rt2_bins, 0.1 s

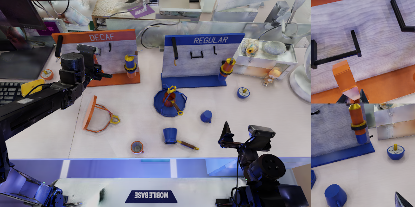R 240 -305 125, 98 -1 -20, -5 -98 -20, 87. L 480 220 145, 86 -10 -51, -15 -99 -5, 11. Camera 0 -5 716, 48 -2 -88, 1 -100 2

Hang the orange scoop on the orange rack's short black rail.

0 128 128 128 128 128 128 0 128 128 128 128 128 128 255
